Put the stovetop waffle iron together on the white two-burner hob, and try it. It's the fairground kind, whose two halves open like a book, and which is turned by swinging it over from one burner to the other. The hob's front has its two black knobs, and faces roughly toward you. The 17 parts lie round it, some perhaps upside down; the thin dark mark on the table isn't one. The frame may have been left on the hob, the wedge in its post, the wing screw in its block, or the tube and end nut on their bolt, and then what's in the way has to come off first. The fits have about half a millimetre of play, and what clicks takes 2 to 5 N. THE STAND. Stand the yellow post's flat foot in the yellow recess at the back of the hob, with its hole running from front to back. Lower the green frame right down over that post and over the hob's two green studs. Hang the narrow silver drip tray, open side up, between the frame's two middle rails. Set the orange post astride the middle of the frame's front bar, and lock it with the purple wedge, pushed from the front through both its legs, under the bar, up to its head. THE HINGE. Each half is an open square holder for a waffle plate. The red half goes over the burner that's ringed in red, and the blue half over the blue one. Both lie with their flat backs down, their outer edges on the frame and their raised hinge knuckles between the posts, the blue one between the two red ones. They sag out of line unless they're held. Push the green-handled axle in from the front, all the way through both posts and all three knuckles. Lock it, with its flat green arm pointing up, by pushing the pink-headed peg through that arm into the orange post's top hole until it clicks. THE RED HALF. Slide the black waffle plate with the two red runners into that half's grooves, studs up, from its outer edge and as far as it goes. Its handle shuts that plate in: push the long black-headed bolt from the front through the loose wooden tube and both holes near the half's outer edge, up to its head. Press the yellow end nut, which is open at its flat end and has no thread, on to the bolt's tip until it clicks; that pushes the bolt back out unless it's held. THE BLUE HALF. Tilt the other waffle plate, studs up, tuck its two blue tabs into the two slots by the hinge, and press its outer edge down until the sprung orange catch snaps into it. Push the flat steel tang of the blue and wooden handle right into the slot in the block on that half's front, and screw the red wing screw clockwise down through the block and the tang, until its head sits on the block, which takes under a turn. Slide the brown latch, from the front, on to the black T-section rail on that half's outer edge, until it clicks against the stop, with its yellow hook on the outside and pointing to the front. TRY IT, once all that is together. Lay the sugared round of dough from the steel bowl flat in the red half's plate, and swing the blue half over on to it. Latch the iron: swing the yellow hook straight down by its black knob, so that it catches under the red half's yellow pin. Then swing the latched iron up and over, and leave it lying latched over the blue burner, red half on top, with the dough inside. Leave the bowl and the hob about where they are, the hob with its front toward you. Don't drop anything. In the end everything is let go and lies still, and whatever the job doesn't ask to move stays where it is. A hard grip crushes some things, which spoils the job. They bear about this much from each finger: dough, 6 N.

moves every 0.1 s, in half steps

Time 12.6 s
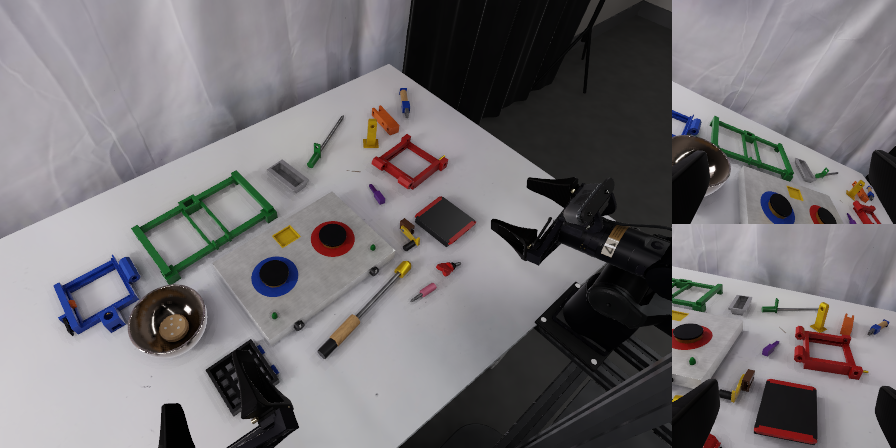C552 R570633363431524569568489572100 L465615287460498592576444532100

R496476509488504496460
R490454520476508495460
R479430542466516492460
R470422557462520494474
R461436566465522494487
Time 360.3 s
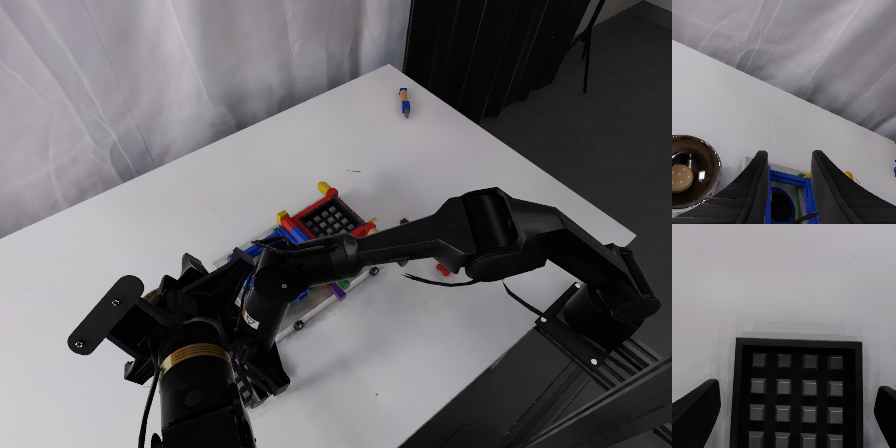C552 R461670306465590473439500579099 L456603314464536586570449550026

R488506493
R488506493
R489502494
R492498497
R493492500
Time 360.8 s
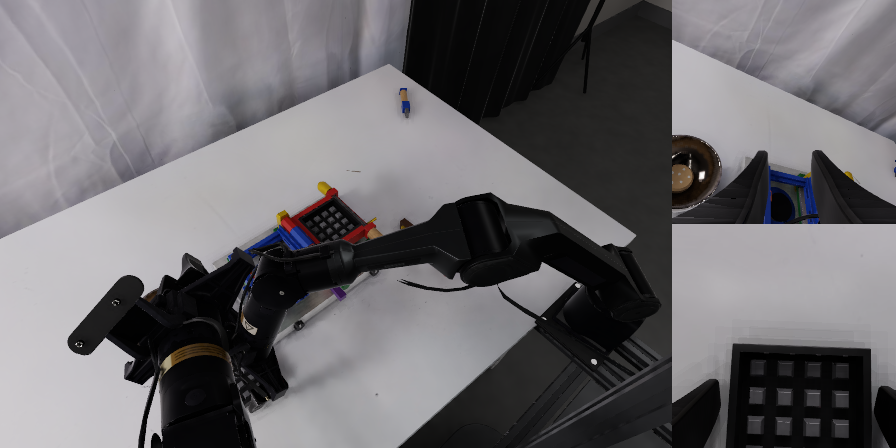C552 R460672305465590473438500579099 L456603314464536586570449550026

R493490500
R493490500
R496492499
R497494500
R497496500
R498496499
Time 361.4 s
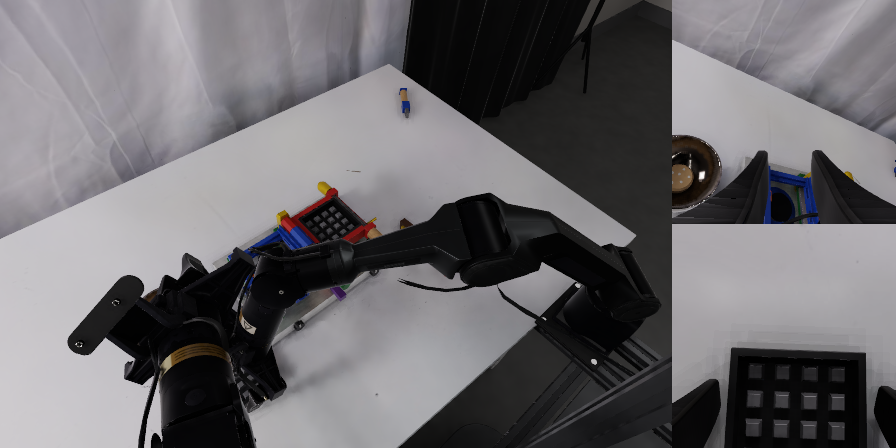C552 R459671305464589472438500579099 L456603314464536586570449550026

hold
hold
hold
R500500500500500500470
R500500500500500500470
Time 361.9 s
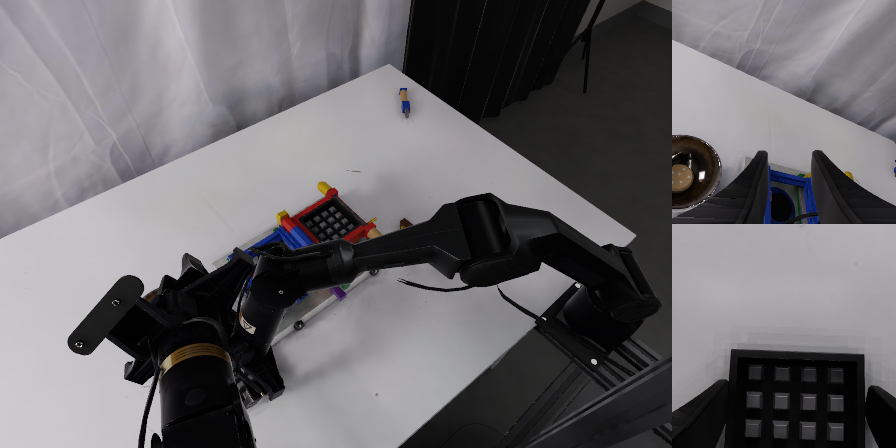C552 R459671305464589472438500579085 L456603314464536586570449550026

R500500500500500500483
R500500500500500500486
R500500500500500500486
R500500500500500500486
R500484503
R501468506
R501456506
R502446507
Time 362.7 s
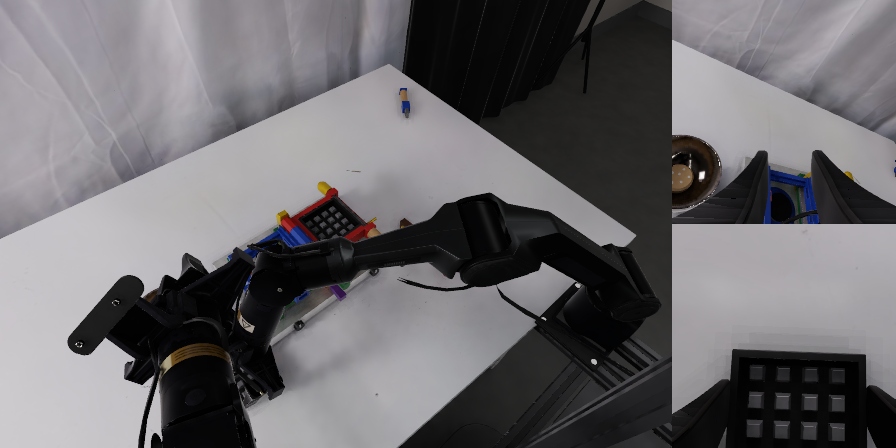C552 R459669304465589472438501578084 L456603314464536586570449550026

R501454506
R501466506
R500478507
R501484508
R501484508
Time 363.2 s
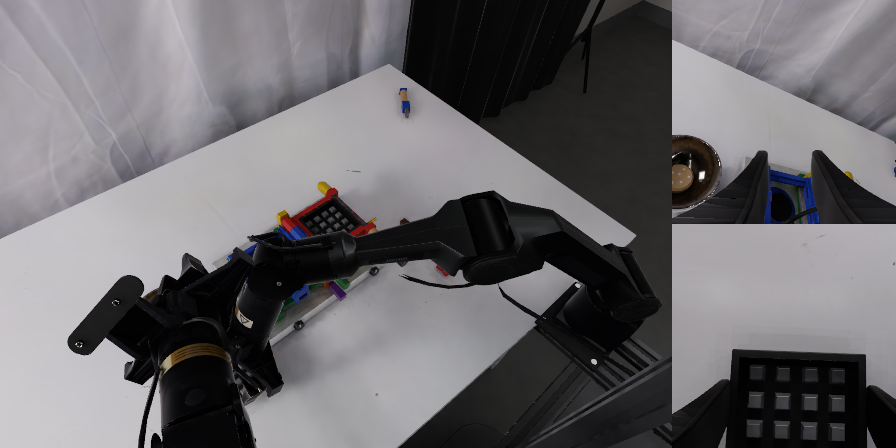C552 R460665304465589471438501578084 L456603314464536586570449550026

R500484507
R500486507
R499490504
R499494504
hold
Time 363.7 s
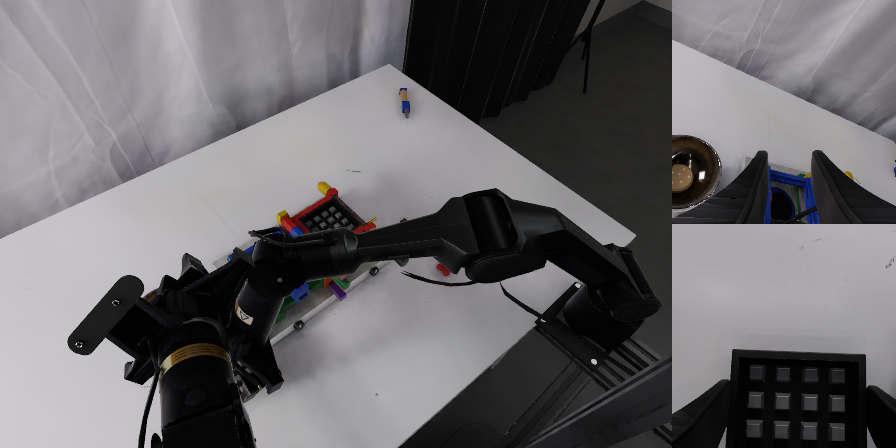C552 R460664305465589472438500578084 L456603314464536586570449550026

hold
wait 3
R506476509496508502490
R512450517490516503490
R524418538484526505490
R529396552477532508490
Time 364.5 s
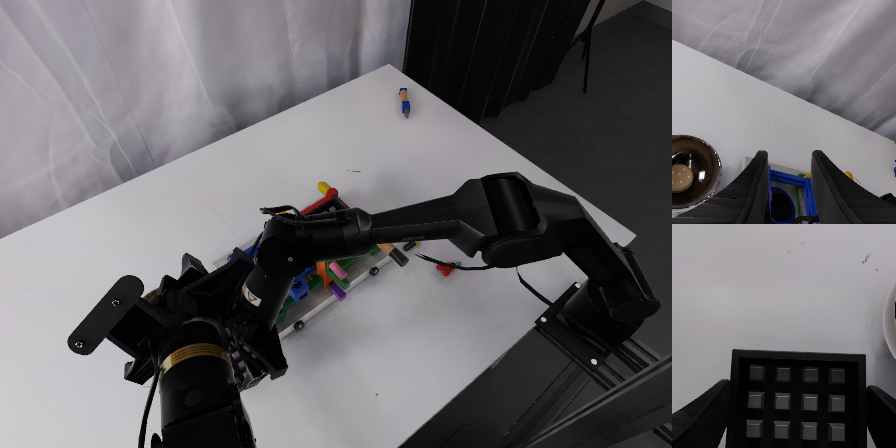C552 R463654309461588472445503583084 L456603314464536586570449550026

R535400574474530508490
R537410588474524508490
R524452591481508508490
R513486590487494508490
R509510582491484506490
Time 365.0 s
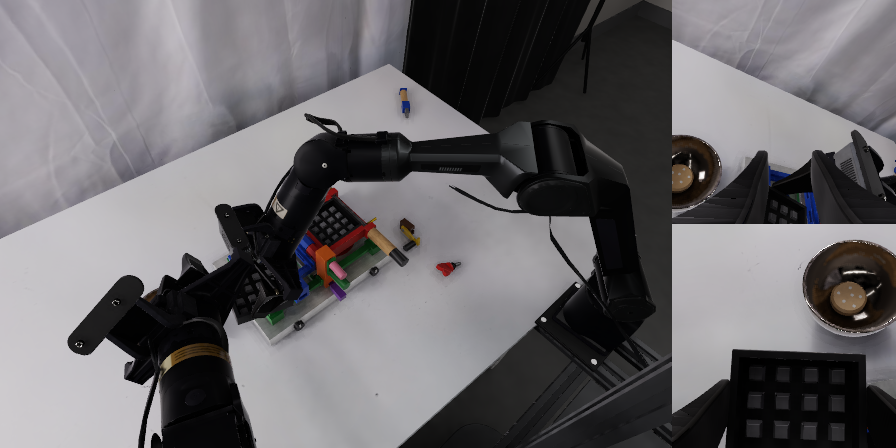C552 R467639328452581465454510588084 L456603314464536586570449550026

R507516550493484502490
R502524547495482504490
R500526547495480506490
R501526546497478508490
R500524540496484505490
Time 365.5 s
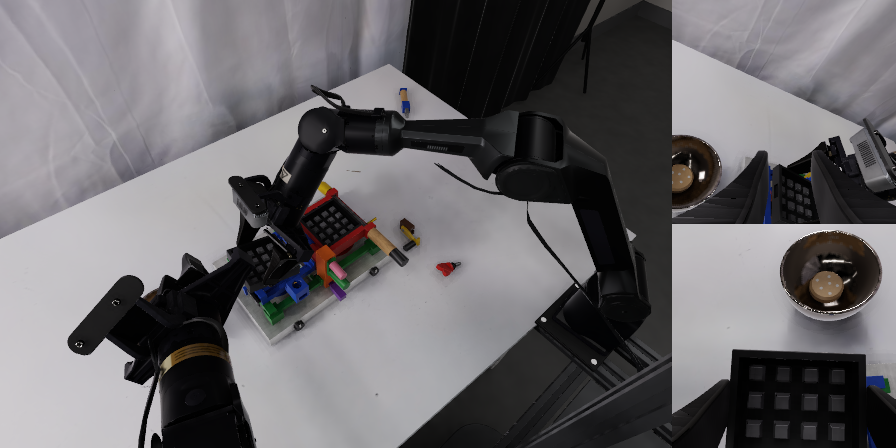C552 R468640339452578459444509583084 L456603314464536586570449550026

R502524531496488505490
R502524521495488504490
R502526517495490504490
R500524513495492504490
R501526506494494501490
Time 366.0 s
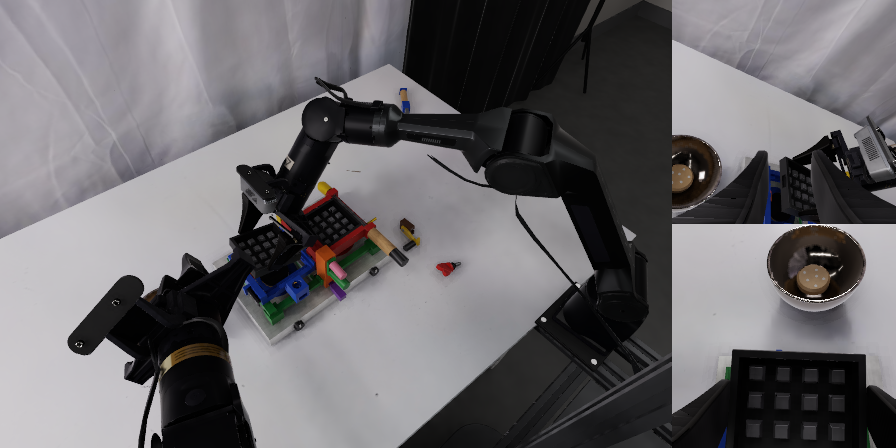C552 R468642347451576457439506579084 L456603314464536586570449550026

R501530498496496499490
R504534495495496496490
R504536495495498496490
R504538495495498496490
R504532495495500496490
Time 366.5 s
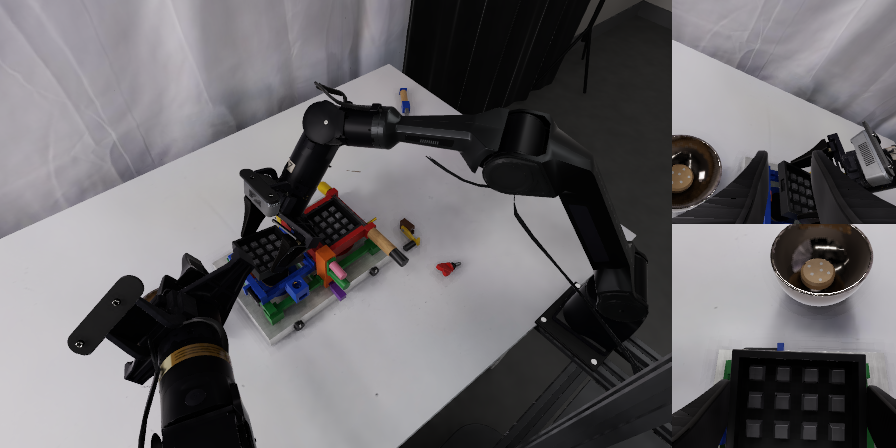C552 R469645347452576455437506578084 L456603314464536586570449550026

R501526496
R500522497
R497520498
R497518498
R498516499
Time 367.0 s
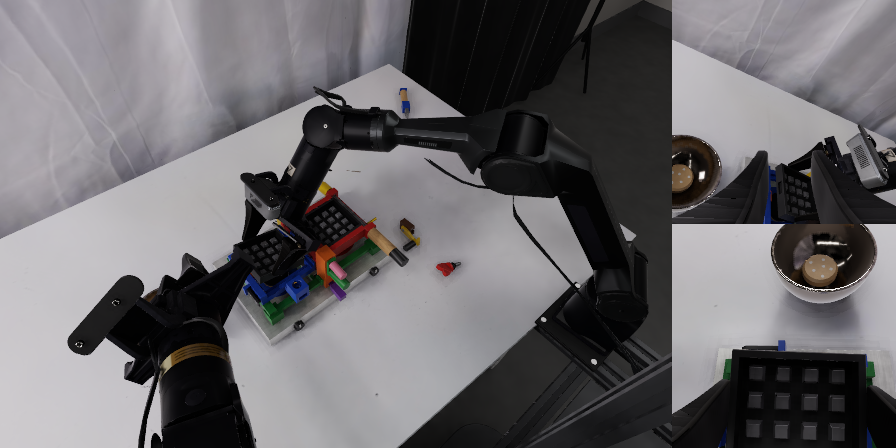C552 R469647347453575455438508578084 L456603314464536586570449550026

R501512498
R501506498
hold
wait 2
R498502503
R496504505
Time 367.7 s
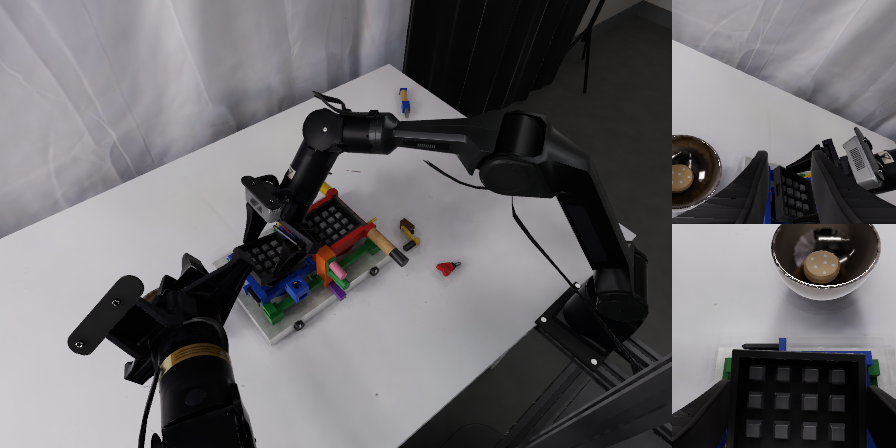C552 R469648347453575454438509578084 L456603314464536586570449550026

R495506506499498502490
R494504508
R494502508
R495502506
R496502505
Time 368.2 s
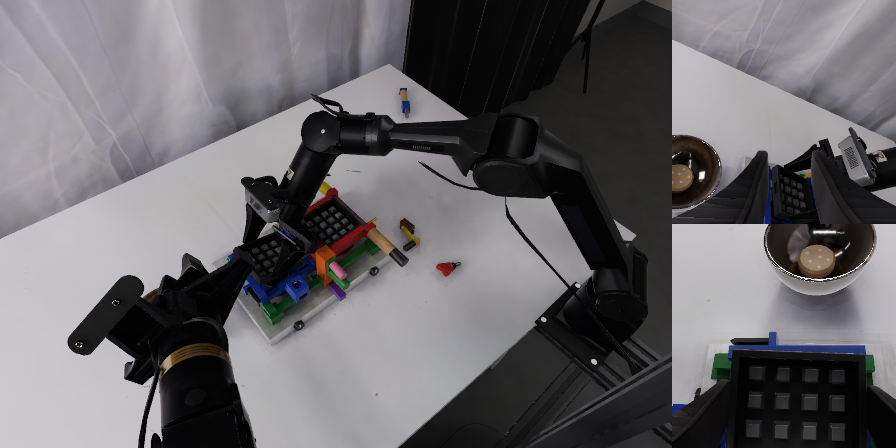C552 R468651348453575454438509578084 L456603314464536586570449550026

R496502505
R496500502
R496498502
R498498503
hold
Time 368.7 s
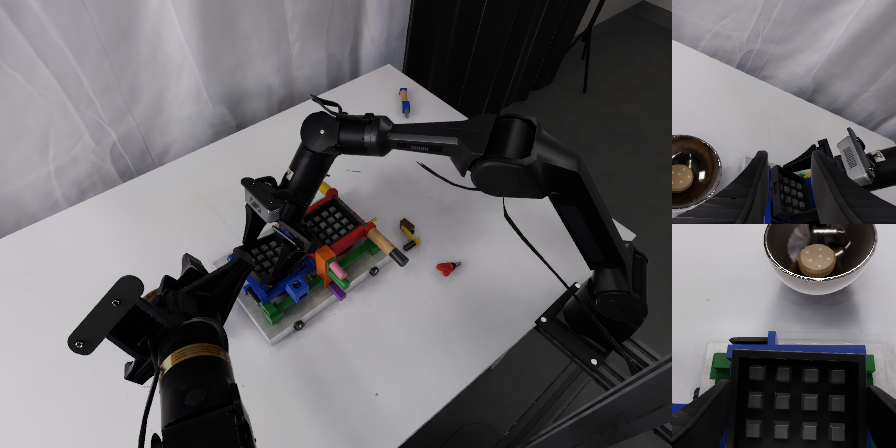C552 R468651348453575453437509577084 L456603314464536586570449550026

hold
R498498503
hold
hold
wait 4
R500502500508500506490
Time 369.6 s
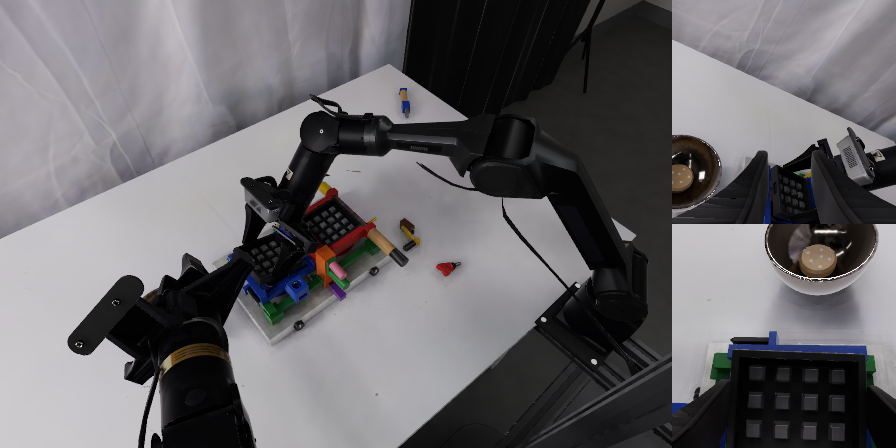C552 R468651348453575453437509577084 L456603314464536586570449550026

R502506497514500511490
R504506498517502510490
R506506499514502508490
R509504504509502504490
R513502510
